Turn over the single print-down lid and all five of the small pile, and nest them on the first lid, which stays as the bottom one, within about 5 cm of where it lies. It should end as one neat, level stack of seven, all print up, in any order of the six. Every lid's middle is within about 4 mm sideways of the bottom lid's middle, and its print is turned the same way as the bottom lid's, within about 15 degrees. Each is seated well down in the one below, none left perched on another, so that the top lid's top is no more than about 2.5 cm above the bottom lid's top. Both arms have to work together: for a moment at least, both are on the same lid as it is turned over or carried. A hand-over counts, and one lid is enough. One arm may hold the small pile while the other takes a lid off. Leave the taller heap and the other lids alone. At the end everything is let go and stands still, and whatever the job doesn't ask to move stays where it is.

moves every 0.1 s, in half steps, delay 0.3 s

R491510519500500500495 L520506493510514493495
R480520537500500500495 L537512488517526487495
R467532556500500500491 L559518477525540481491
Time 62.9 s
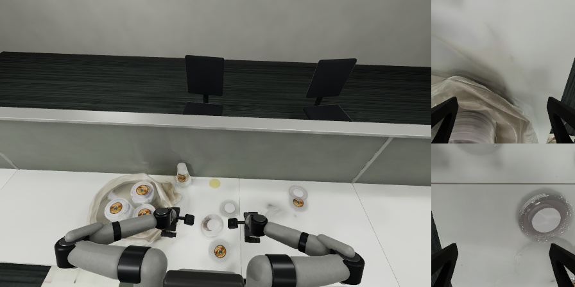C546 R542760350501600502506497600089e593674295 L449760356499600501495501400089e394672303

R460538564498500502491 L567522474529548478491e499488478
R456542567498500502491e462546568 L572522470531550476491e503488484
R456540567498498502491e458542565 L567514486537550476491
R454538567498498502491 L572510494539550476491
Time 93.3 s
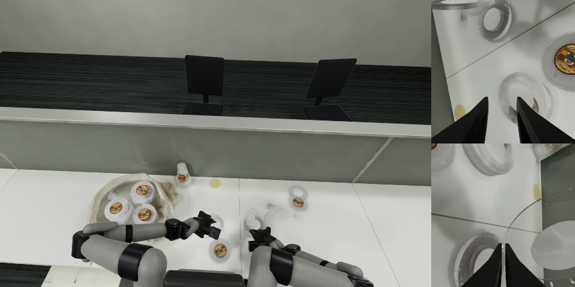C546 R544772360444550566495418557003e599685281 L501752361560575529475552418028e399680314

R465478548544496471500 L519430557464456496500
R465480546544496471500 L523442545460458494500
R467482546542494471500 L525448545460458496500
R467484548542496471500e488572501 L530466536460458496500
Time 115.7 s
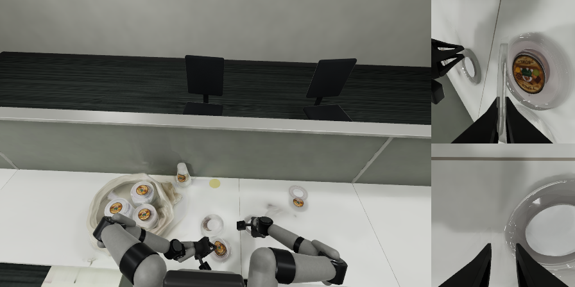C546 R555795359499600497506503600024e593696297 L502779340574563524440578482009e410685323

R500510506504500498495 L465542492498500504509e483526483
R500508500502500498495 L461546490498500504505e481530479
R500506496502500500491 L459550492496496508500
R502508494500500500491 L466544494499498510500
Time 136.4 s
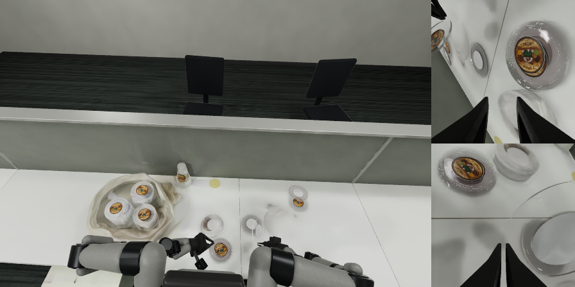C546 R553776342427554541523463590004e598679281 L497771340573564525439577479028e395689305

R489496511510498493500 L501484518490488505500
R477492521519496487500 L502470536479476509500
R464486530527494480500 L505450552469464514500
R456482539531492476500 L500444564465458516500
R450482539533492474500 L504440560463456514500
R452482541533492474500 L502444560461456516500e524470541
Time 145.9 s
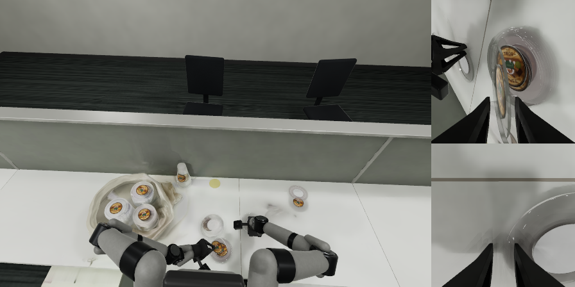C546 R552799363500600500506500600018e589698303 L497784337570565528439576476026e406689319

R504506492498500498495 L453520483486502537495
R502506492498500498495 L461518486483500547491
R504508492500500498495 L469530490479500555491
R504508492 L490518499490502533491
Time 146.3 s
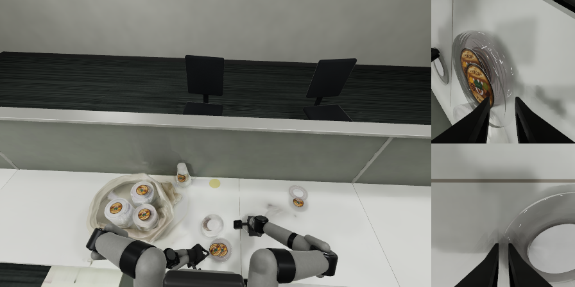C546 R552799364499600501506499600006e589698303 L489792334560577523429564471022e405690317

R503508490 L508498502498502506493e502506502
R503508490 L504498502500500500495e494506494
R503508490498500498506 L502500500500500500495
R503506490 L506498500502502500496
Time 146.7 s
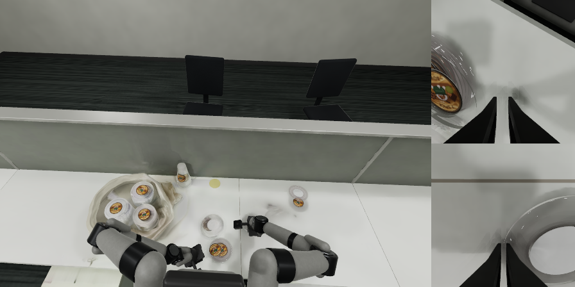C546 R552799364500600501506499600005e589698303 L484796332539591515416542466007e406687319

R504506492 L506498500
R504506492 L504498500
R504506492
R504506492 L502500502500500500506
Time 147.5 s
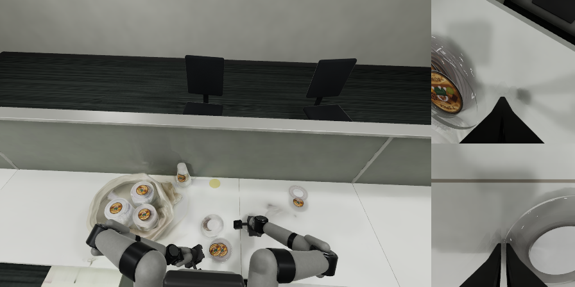C546 R552799364500600501506499600005e589698303 L485796332539591515416542466000e406688319

R504488492 L498524530486498537500
R502474494 L512514527491500523500
R504462500 L517504515
R506456506504500502500 L512504503
R504458504506500504500 L512504505
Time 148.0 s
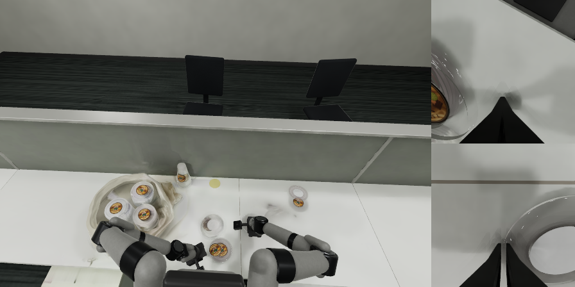C546 R551798362500600499505501600005e590696302 L486798336525596510410527465000e409689322

R506464498506500508500 L518502503
R502466498509500512500 L518502505
R506468498513502515500 L517502509
R506472492513502517500 L516502507
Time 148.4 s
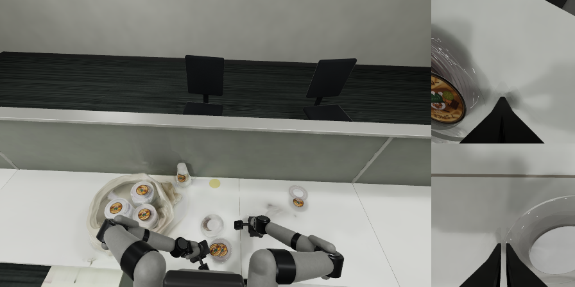C546 R552793360498600500505501600005e592692300 L488798336525596510410527465000e411690324

R505478484511500517500 L518502505
R505482484511500519500 L518502507
R505480486515502521500 L512502505
R507480484515502521500 L506504504
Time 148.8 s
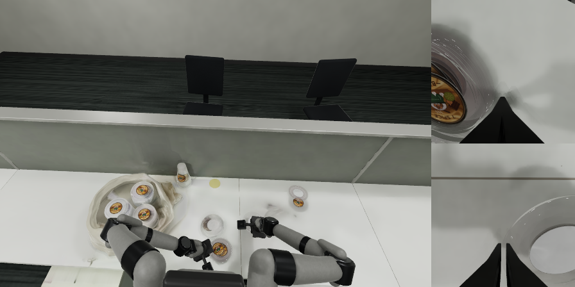C546 R552787358484598507506493600005e595686293 L492798338525596510410527465000e413692326

R505482480513500521500 L502504502
R505482482515502523500 L498504502
R505482484516502525500 L488496497
R509484481515502523500 L480486495
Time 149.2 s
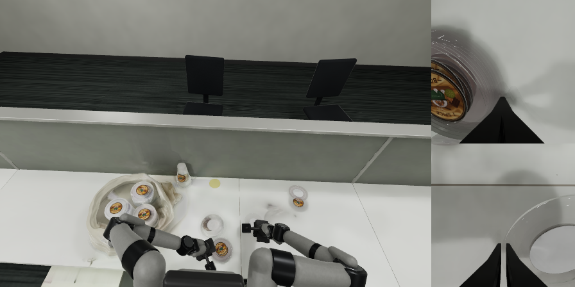C546 R552784354469594516507485599005e597680286 L495798338525596510410527465000e415692326

R511486481515502521500 L484468495
R511484481513502523500 L490454501
R509486479513502523500 L498442498502500492514
R509488479513502523500 L502436500507500480507
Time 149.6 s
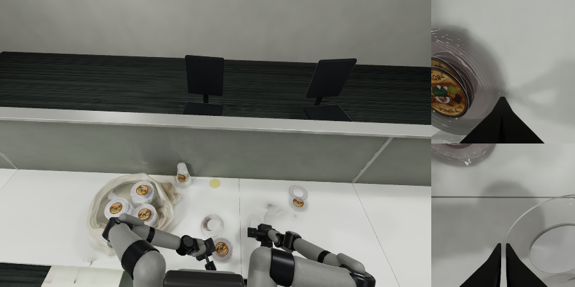C546 R551780351452584527511475596005e598677282 L494795339526596510411528465000e413690325

R507488478513502523500 L502438504512502465510
R507486480513502523500 L504442504515504457506
R507486478513502523500 L504446506517502451516
R507488480515502523500 L508446506519504447511
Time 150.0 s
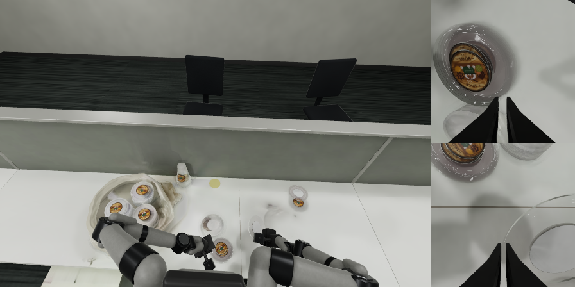C546 R552778348440572533515470594004e598676280 L495784339536593513414538466008e409683322

R507490484511502519500 L506458502515504457511
R505494488509500514500 L502472498510502469506
R502494496506500506500 L498488500505500484500
R500496502 L496500498
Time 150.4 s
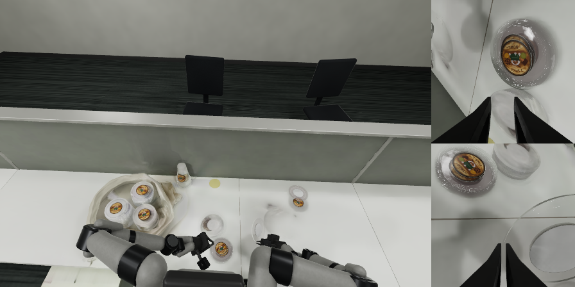C546 R553775342428556540523465591004e599678279 L498771340568569524434572478025e402680314

R498496506 L498504498
R498496506
R498496506
R498496504
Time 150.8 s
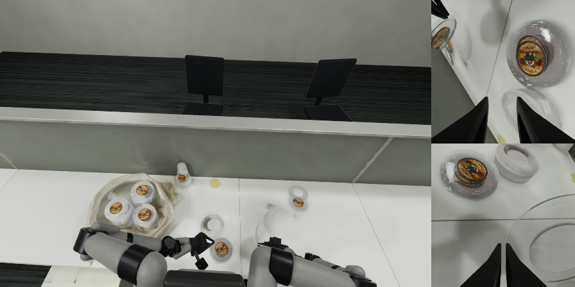C546 R553775341426554541524463590004e599679279 L498769340573564525439577479028e401680313

R498496504
hold
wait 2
R487488511489508511500 L494492506490490493500
R471478522477516521500 L491482513479482483500
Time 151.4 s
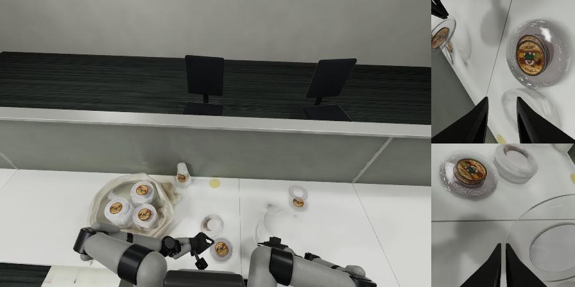C546 R553775341426553542524463590004e599679279 L498769341573564525439577480028e400680312

R456464533468524534500 L485474523468472474500
R448462535462528538500 L484468529466466468500
R442458539460528540500 L480470527462464468500
R442456541460528542500 L478472527462464468500
R444456541460528542500 L478468531464464468500e476510469
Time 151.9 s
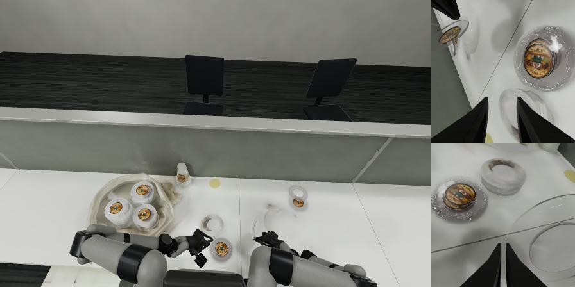C546 R547770347424548544541484590004e599678279 L496765343578557525455579460028e399680310

R444458537460528542500 L480470529462464468500e478512467
R442456539460530542500 L481472519458464468500
R442458539458530543500 L483472519460466468500
R442456539460528542500 L483468523462466466500
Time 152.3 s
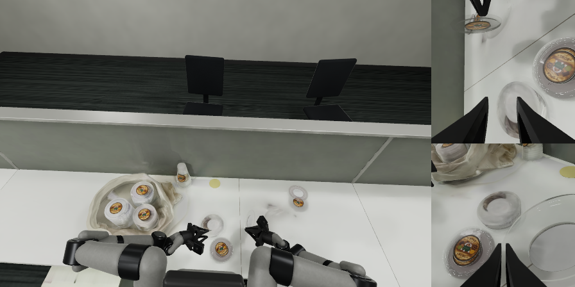C546 R535760357421537549560528575004e598678280 L491757351583544534491571430028e395681305

R444456541460528540500 L484462531464464466500
R444456543460530540500 L486466527464466466500
R445454545462530540500 L486466527464466466500
R444456541462528542500 L488468531464466466500
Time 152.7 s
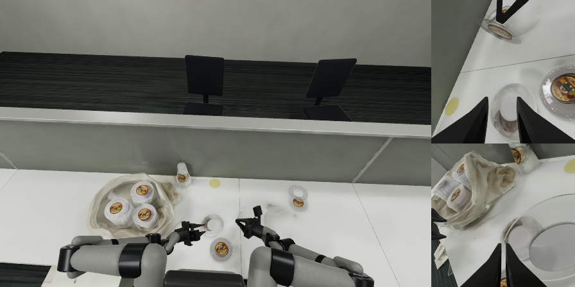C546 R523753364422529556559566547004e598680283 L488752354583536543524546415028e392681301

R444458541460528542500 L492468531464466466500
R442458541460530540500 L504478534462466466500
R440456542460530540500 L514486537462466466500
R454462535470524534500 L526496535470474474500
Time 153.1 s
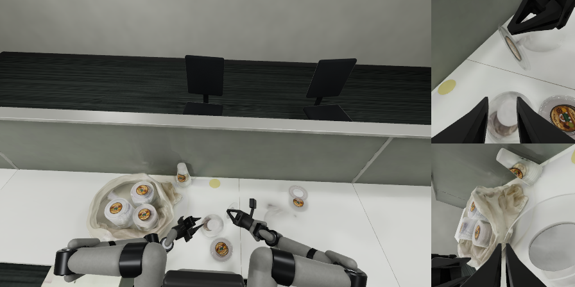C546 R513744373428525565542590513004e597685287 L485746360579529555553514416028e392682300

R468472528477518525500 L538502526479482479500
R485488513487510513500 L525504513489492489500
R494502502494504504500 L510502503496498496500
R500512496 L498502502
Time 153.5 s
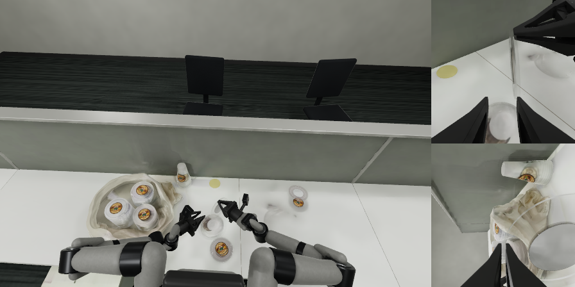C546 R504736381434524571521597487004e596692293 L488745367572527564569486429028e392685302

R504508498
R504508500
R504508500
R502506500
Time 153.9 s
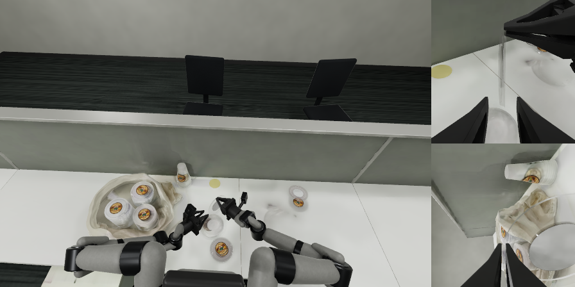C546 R503735381434523572519597486004e595694293 L490745367572526564569484429028e393688303

R502504500
hold
hold
hold
L517506511
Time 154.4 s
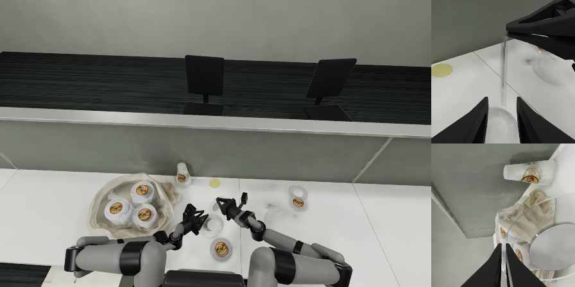C546 R503735381435524572519597485004e595694293 L490746368572527564569484430028e393689304

L531510522
L544510529500502498495
L544512527500502498495
L533512522500500498491
L527510514498500498494
L516506507498500500491
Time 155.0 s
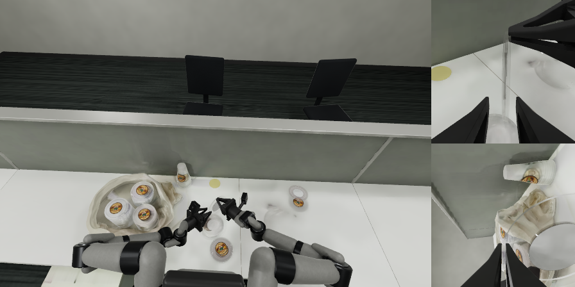C546 R503736381435524572519597485004e595694293 L496748374571527565570485430023e396694308

L506502504500500500492
L502502500500500500493
L502502500500500500495
L502500500500500500495
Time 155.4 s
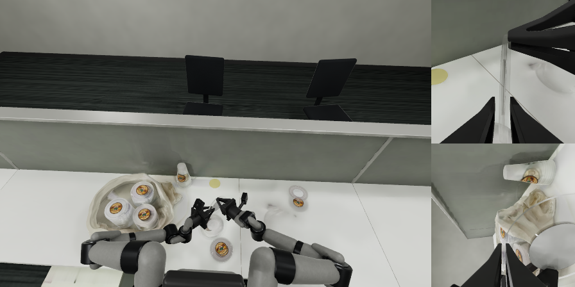C546 R503736381435524572519597485004e595694293 L499749375571527565570484430010e398697311

L502500500500500500495
L502500500500500500495
L500502500500500500495
L500502498500500500495
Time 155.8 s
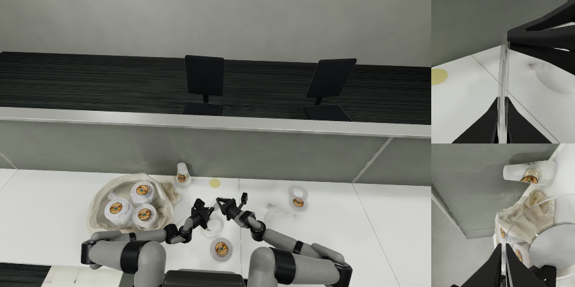C546 R503736381435524572519597485004e595694293 L499749376571527565570484430005e398697311

R500500498500498502514 L500500498500502500506
R500500498500500502512
R513494483500500500508
R530486470 Le498512494
R546486459504496496500 L490506507504502502500e494508492
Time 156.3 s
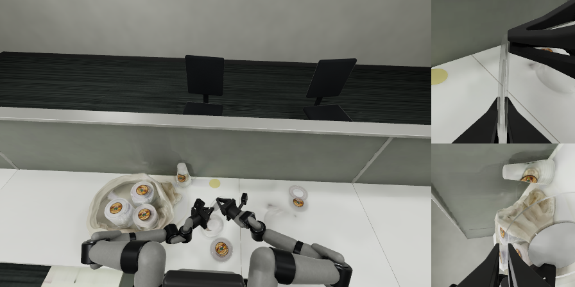C546 R503737381435524572518597483015e596693292 L499749376571527565570484430005e398698311

R549494451502490494500 L483512511506506506500
R550504457505478482510 L486522493517516523500
R546510465508468473510 L494526470530526536500
R549516475514462465516 L505526452535530544500
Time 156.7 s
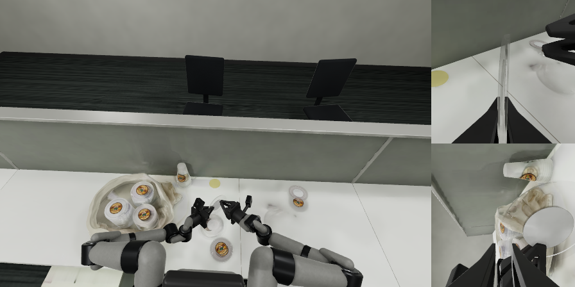C546 R510734373433525570521597485015e598685286 L498750377572527564569485429005e398698310

R547518479516458461511 L505526452535530546500
R543520481516454461516 L505522454537530546500e493496488
R541518482516454463511 L507516453539532544500e493502486
R543518481516454463516e492476506 L509524445535532542500
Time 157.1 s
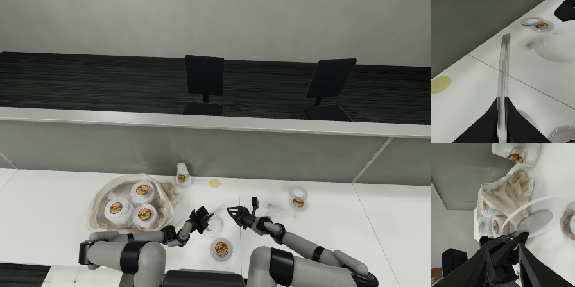C546 R518738366423537552543590500034e599674282 L498757368575535556552521417005e397695310

R541520480514454463511e492480508 L507530446535532544500
R537512484516452463517 L511522449537532544500
R533508488518452463512 L513514455539532544500
R539520480514454463516 L517516451539534544500e506504504
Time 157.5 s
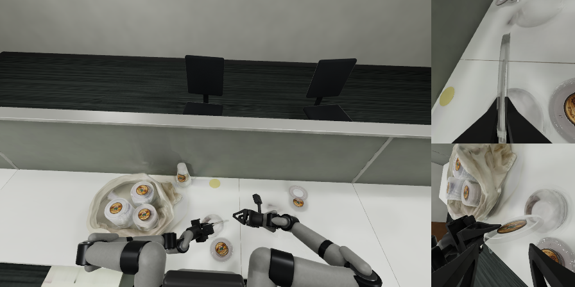C546 R527745360422555530562575524054e598671282 L498763357574547549520554418005e397694309

R539520480512454463511 L515516453539532542500e508510506
R539518480514452463516 L513520449535530542500
R535518480514452463511 L513524443533532544500
R527514482510462471511 L516508471532526532500
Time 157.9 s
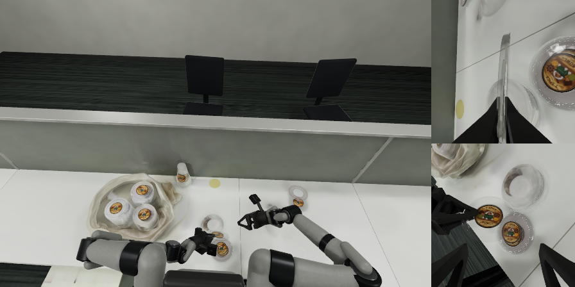C546 R535748356432573511566553553074e598669283 L500767347568557547481575437005e400692311

R521508489507472480506 L513504483525520523500
R510502495503484490500 L506502494515510513500
R504498500502496496500 L504496504506502504500
R500496502 L502496508
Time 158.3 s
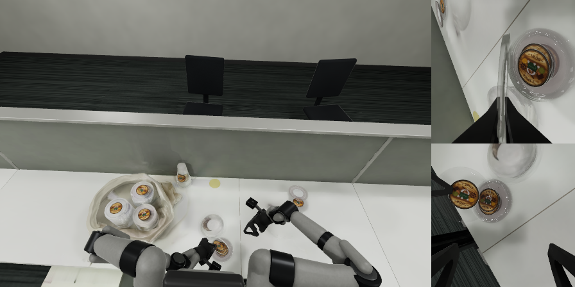C546 R541752353447585500558536574089e598669284 L502772337561564546451576457005e404693315

R500496500 L500496506
R500496500 L500498506
R500496502 L500496506
L500498504
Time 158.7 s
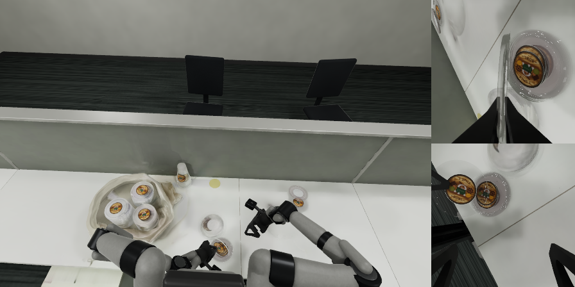C546 R541752352448585500557535575089e598669284 L503772336561565546449576459005e405693317

hold
hold
hold
hold
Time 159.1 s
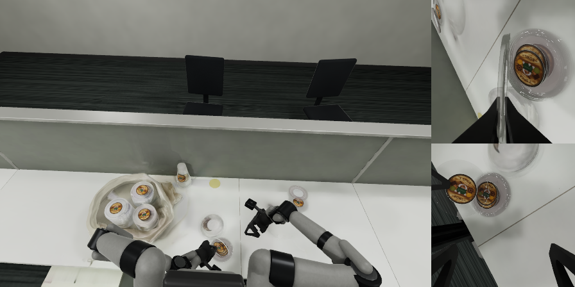C546 R541752352448586500556534575089e598669284 L502772336560565546449576460005e405693317

hold
L509520510
L515540519
L513536509
L508518492
L503508490496502498514
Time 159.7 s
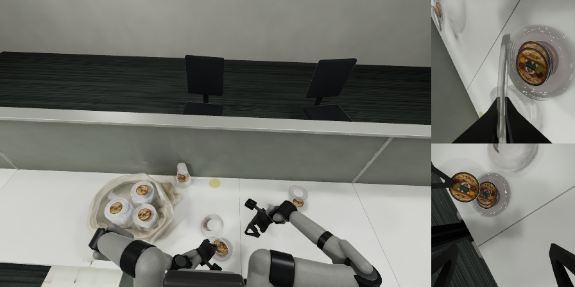C546 R541752352448586500557534575089e598669284 L503775340560564548449577461005e406695318

L499508490498502500509
L489518487498500500515
L483528483498500500509
L475540475496500500510
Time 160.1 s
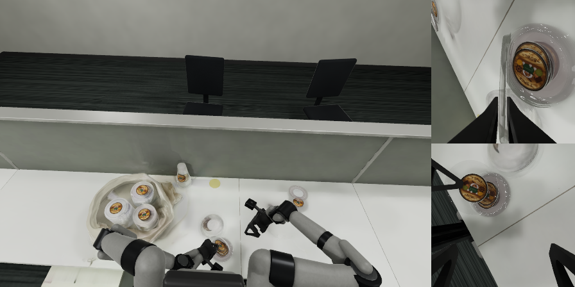C546 R541752352448586500557534575089e598669284 L504777340560564547449576461015e407698318

L468546468496502502505
L468546468494502504500e485518477
L472542474492500506500e487518479
L466534466481500519495
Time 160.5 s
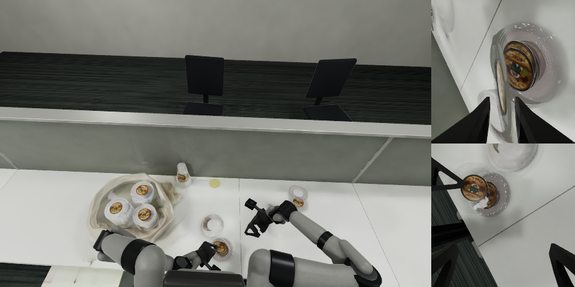C546 R541752352448586500557534575089e598669284 L501782338560565548449576460026e407699317

L458524462476500529495
L464520472470500540491
L469532476463500546491
L489518491478500527491
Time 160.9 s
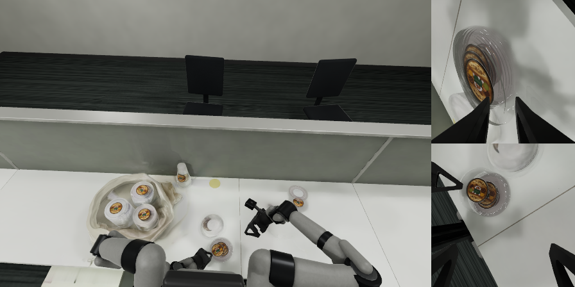C546 R541752352448586500557534575089e598669284 L494790331551576539439565454022e405700315

L506500494494502504493
L504498498498500498494
L502500494498500500495
L504500494
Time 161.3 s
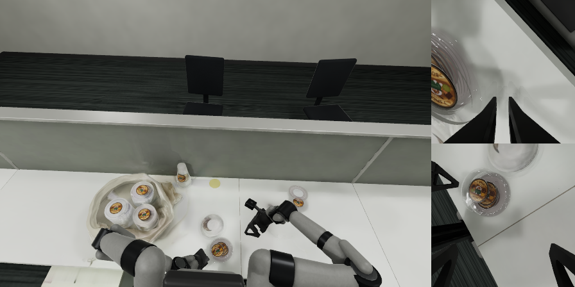C546 R541752352448586500557534575089e598669284 L488795328533591526428542445010e407696318

L502500494
L502500496
L502500496
hold
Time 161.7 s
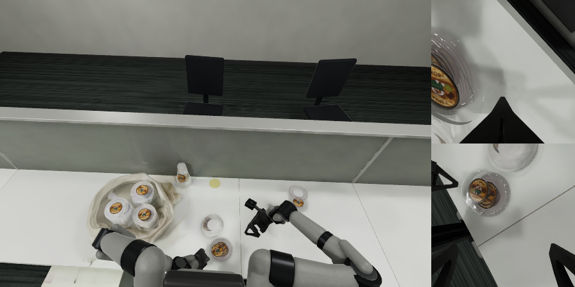C546 R541752352448586500557534575089e598669284 L489795328533591526428542445000e407696318

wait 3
L500516508487500515500
L501532516476500531500
L512520527487502521500
L517506519
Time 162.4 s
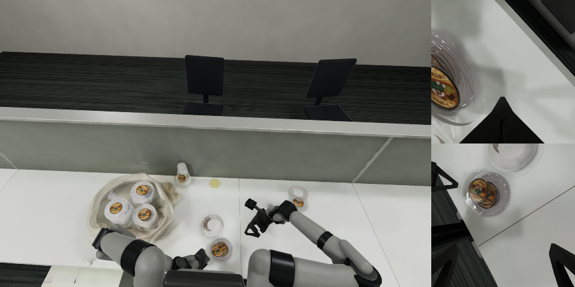C546 R541752352448586500557534575089e598669284 L488797326529593521427536442000e408697320

L513504509
L513504513
L519502513
L521500515
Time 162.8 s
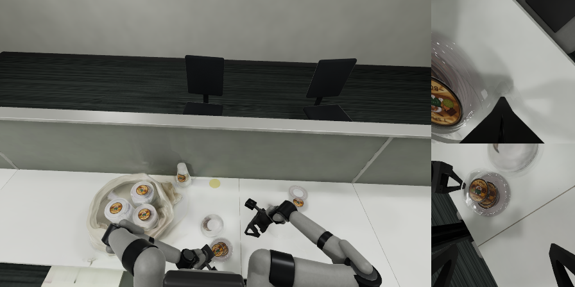C546 R541752352448586500557534575089e598669284 L491798331521596516424527441000e413698324

L517504513
L517504515
L513502511
L506502508
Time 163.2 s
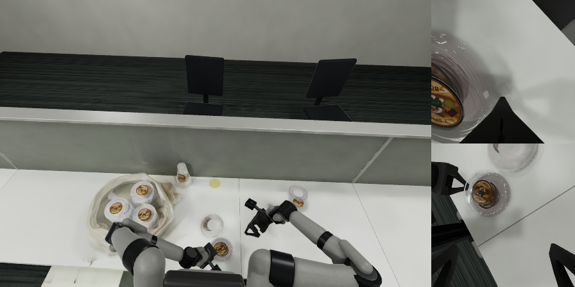C546 R541752352448586500557534575089e598669284 L495798333521596516424526441000e415700325

L498504502
L496504502
L490496497
L482488493
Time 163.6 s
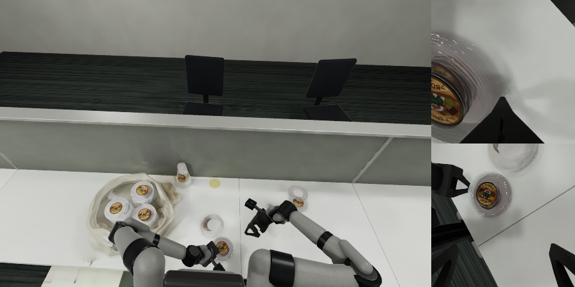C546 R541752352448586500557534575089e598669284 L498798335521596516423526441000e416700326

L488470495
L488460503
L494448506504502496507
L494442508506504492507
L493446512511512481512
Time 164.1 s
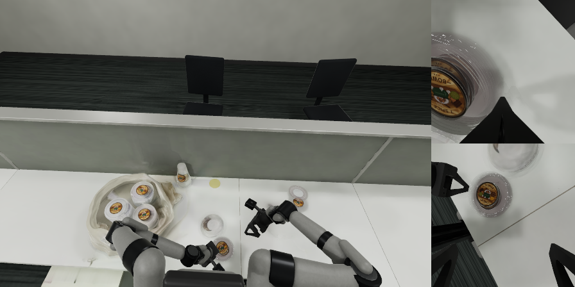C546 R541752352448586500557534575089e598669284 L497793334522596515424527441000e414696325

L499448518516518471509
L495454522522520467516
L497456524524520463512
L499456520524522461518
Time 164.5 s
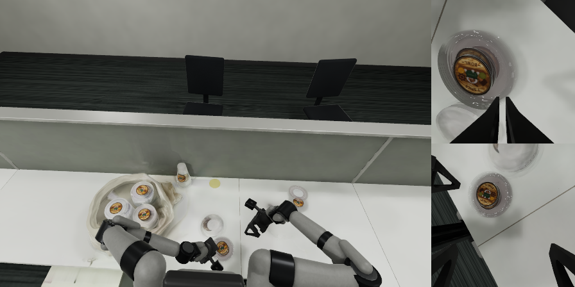C546 R541752352448586500557534575089e598669284 L498781335536591519424541449010e409688321

L495460524524524461513
L493470522520518471513
L493478518515512479507
L497486510509508489500
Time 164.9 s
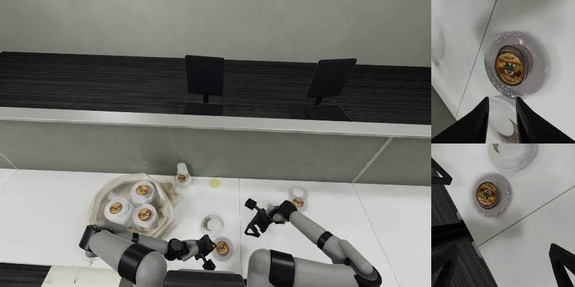C546 R541752352448586500557534575089e598669284 L500772337565572523434569470033e403682315

L494498508504504498500
L494502504
L494502506
L496500504
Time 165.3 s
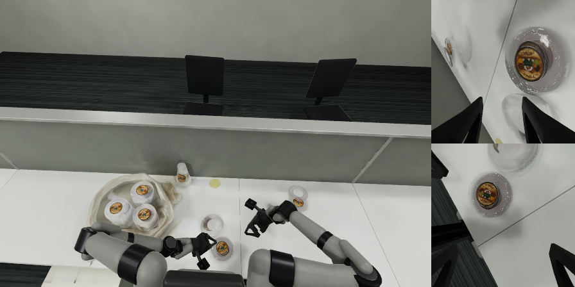C546 R541752352448586500557534575089e598669284 L500769339573565523439576477039e401681313

L496500504
L496500504
L498500502
hold
hold
